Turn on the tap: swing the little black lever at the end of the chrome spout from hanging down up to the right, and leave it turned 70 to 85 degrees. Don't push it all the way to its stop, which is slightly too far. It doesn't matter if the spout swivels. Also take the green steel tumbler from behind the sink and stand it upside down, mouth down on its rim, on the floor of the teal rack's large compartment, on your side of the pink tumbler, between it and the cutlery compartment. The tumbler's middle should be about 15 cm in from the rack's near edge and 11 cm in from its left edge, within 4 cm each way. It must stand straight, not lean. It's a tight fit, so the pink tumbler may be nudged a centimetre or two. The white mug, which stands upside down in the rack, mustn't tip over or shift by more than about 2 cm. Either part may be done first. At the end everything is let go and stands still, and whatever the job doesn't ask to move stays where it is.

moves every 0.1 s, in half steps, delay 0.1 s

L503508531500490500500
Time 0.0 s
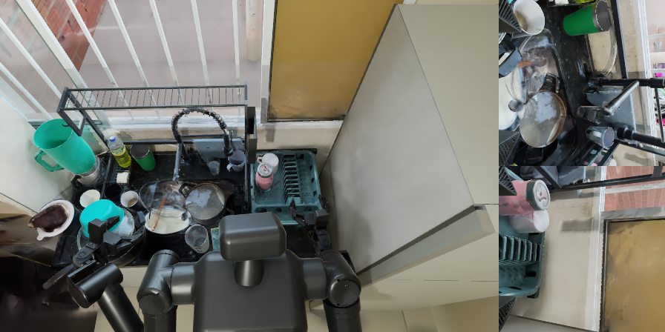C561 R553785373486529595599499515103e569755225 L386781343530556577593499464103e424766235

L508514563503480499500
L522518602506474499500
L525524626506466499500e508534566
L534522639507466497500e511536580
L531524635506468499500
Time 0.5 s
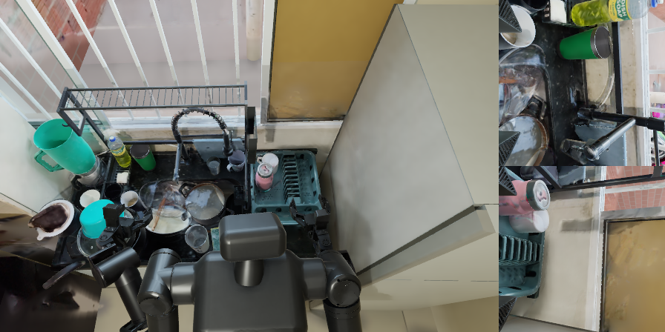C561 R553785373486529595599499515103e569755225 L386787363509556583599500489103e427772246

L518534633507466500500
L513546630508468496500
L503560620508470496500e536516585
L491568613508470498500e523508576
L477586601506472499494
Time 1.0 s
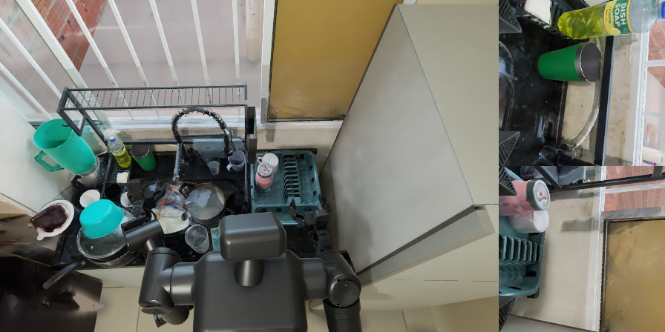C561 R553785373486529595599499515103e569755225 L385799394481551584598501521103e435778269

L476592600504472498494
L474594596504472498492
L474588596506474499494
L482568572504480498500
L492548555502488497500e473486557
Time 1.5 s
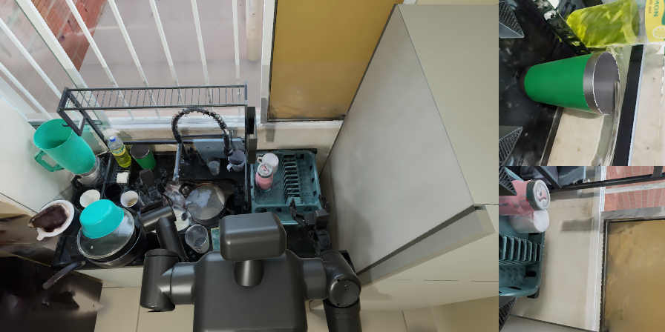C561 R553785373486529595599499515103e569755225 L376822416459547578589501546095e437777288

L496518531501494498500e475492526
L494504508
L498498503
hold
hold
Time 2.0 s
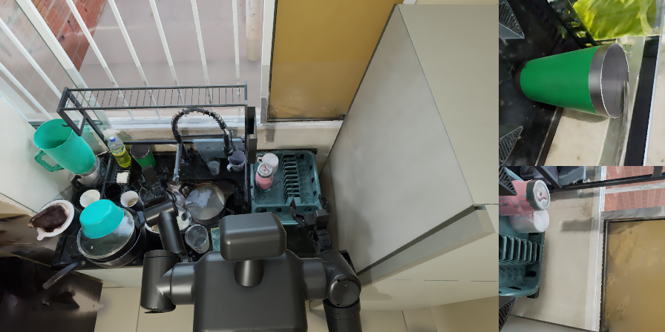C561 R553785373486529595599499515103e569755225 L375826421457547577587500549094e434775295

L489504519
L477510537
L469508549
L467506555e447468556
L470502555e446464558
L465498551
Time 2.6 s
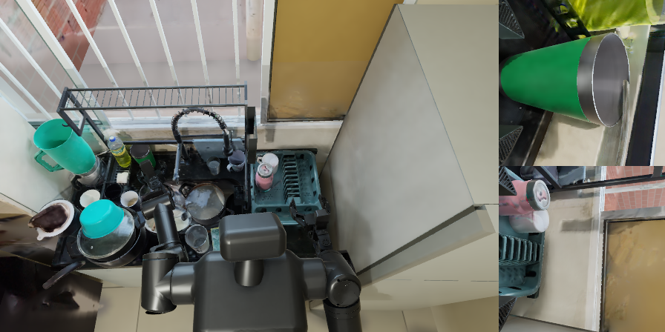C561 R553785373486529595599499515103e569755225 L370829431457547577587499549094e428771305

L473496547
L478494543
L488494525502500501460
L495494511500500500460
L502500501500502500460
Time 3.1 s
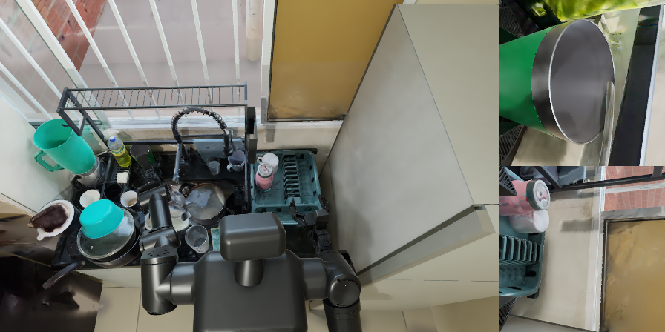C561 R553785373486529595599499515103e569755225 L365829439456546577587500550084e422762317

L503502499500502500460
L501504498500500500460
L501502498500500500460
L503502499
hold
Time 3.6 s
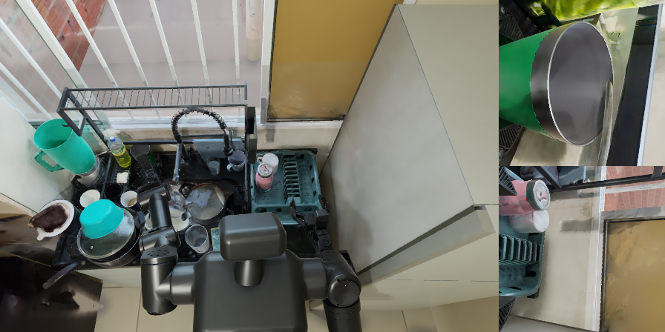C561 R553785373486529595599499515103e569755225 L364829439457546577587500549079e422763316

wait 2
R498500499499500504500 L508502491
R494498498500500507500 L517504482
R491496496500502514500e529490500 L525504474
R483494493498502521500e537488499 L527504468
R478500490497498522500 L529504461
R478496490496500527500 L531504458498502499490e494528438
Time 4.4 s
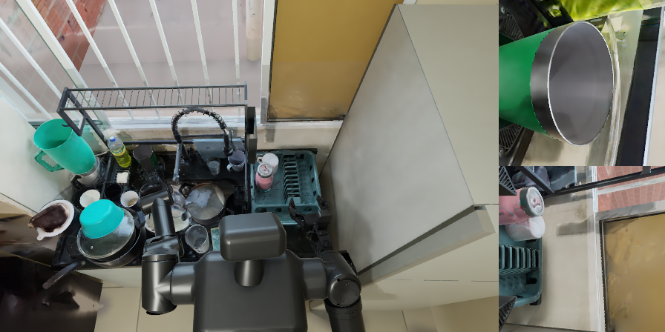C561 R550784372483527595598513514103e573754225 L370829434457546577587500549079e424769305

R480494491496502527500e519490496 L536490444498508499490e482532413
R480494491498502528500e533486498 L537476431498514503490
R476496489498500525500 L532438418501514503490
R479500488496502527500 L531406412504514501490
R480494491498502528500e520490499 L523396402507510500490e464502371
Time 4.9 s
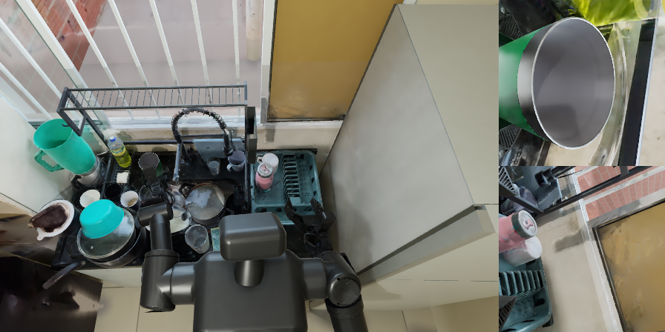C561 R546782370478525594593534512103e575752224 L380821419465548580591499541080e423775285

R480494491497502529500e534488504 L527402397508508496490e469492375
R476500489495500525500 L527412393509506494490
R476498489496500527500 L525412389511502491490
R478496490498502528500e512494501 L529418387512500489490
R480496491496502527500e521492502 L529418387512498489490
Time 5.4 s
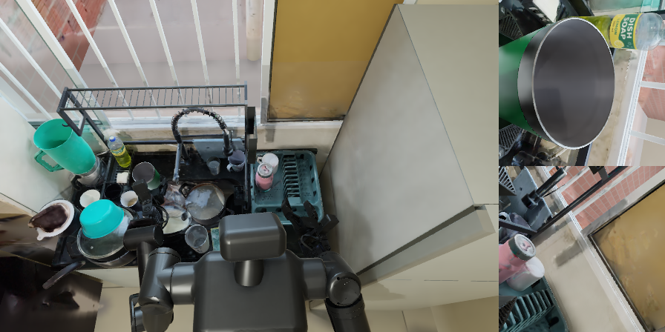C561 R540779368475519595580559509103e577751224 L389796391473543586593488535079e421772253

R476500489496500527500 L542424393513500485490e513452378
R478496490496502527500 L549426400512502482490e507438379
R478498490495502528500e507496500 L564440413512506479490
R478494490497502529500e515496503 L578442428516506472490
R476498489496500527496 L602452443518508464490e543438416
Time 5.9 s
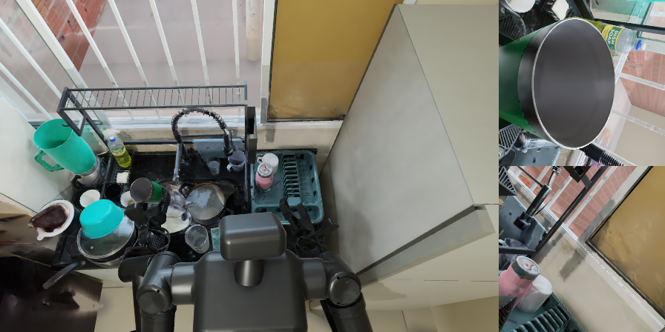C561 R535778366472516595565576507103e578750224 L403779371483536592590469529079e428762229

R476496489498500528500 L614458454517510461490e533434426
R480496491498502528500 L631472468515516457490
R480498491496502527500e505500503 L634474478514514454490
R480496491496502527500e513500506 L633478494512514455490
R475496490498500528500 L636482503510514454490e502494494
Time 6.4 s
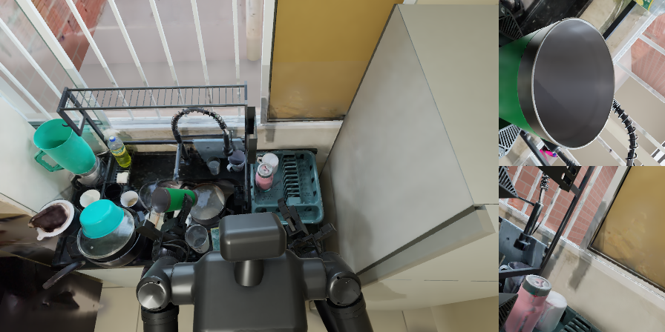C561 R530776364470511595545589504100e578750223 L433771362504525597574435514079e439752216

R477494491498502528500 L636490517507516454490e485516514
R480494494498502528500 L644504523502520455490
R478492493497502529500e504504505 L639502534502518455490
R480494491495502528500e510504507 L634498538502516455490e510554553
R475494490498500525500 L633498540502516455490e505554559
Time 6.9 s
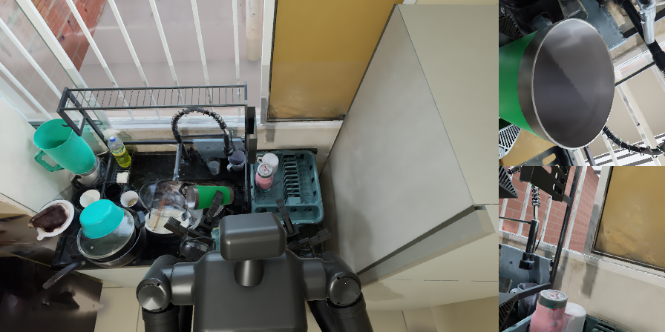C561 R525774362469505595521598502100e577750223 L468772367526517595543410504079e443757221

R478494493500502524500 L641498538503520456490
R485496494500502522500 L636498539503518456490
R488498497498502518500e510506510 L630496540503516456490e510548574
R492498497498500513500e518506512 L600492532503514468490e496540563
R488496497499498509500 L574492519503512478490
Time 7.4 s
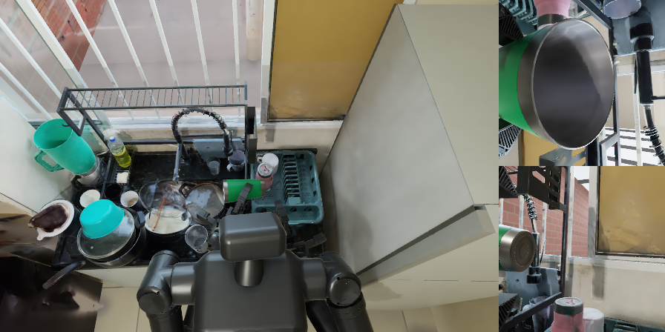C561 R521773360470500595502600500100e576751224 L503775376545503589505400501079e446768235

R494498498 L533490513502504489490
L510492507e494506513
L499490504e490504508
L502492501
L501494503
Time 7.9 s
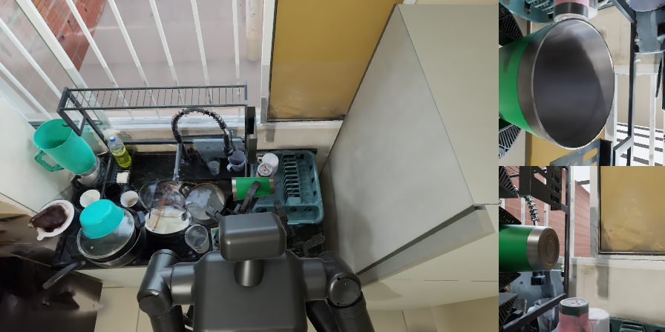C561 R520773359470500595501600500100e577751224 L507774377547501588500400501079e446771240

L499494502
L499496502
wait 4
R494502530
R488502557
R484498574
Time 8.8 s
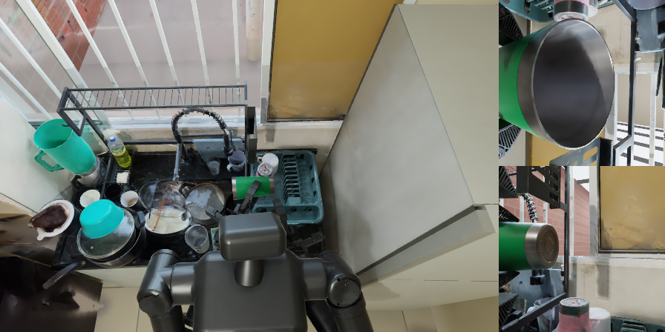C561 R519774363470501595500600499100e576754227 L507774378547501588500400501079e446771240

R481496577e489562573
R482496570e499552572
R481494560
R489498534502500501460
R498498511502500501460
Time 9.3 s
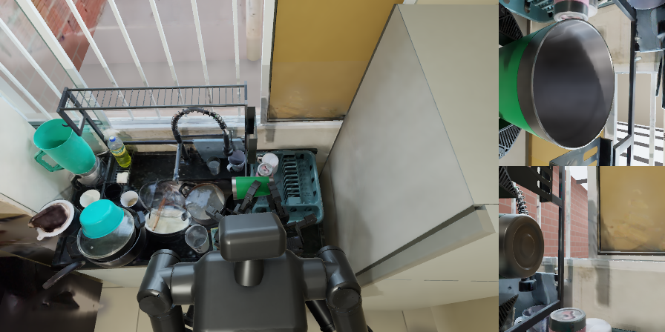C561 R515773380470500595499600500096e573766241 L507774378547501588500400501079e446771240

R500504500500500500460
R500504500500500500460
R500502500501500498460
R500502500501500498460
R500500500500500500460
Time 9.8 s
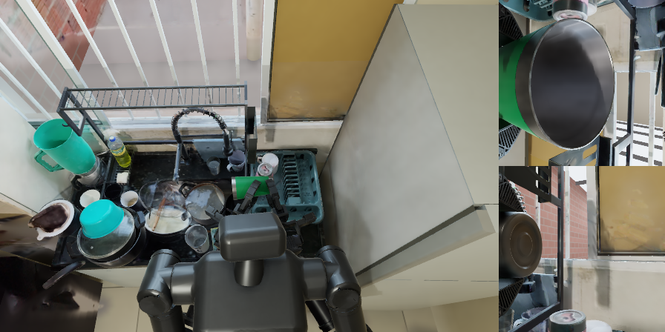C561 R515773380470500595499600500073e572766242 L507773378547500588500400500079e446771240

hold
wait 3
L501502498500500500521
L500502500500500500521
L500500500500500500519
L499500502500500500510
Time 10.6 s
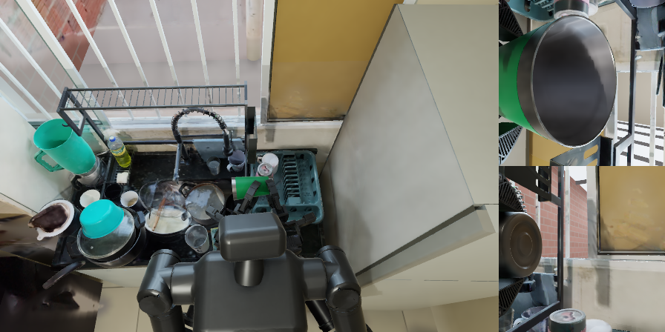C561 R515774380470500595499600500073e572766242 L507773377547500588500400500093e446771240

hold
hold
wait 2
L482500476
L468502451
L443504425501500506500e414462439
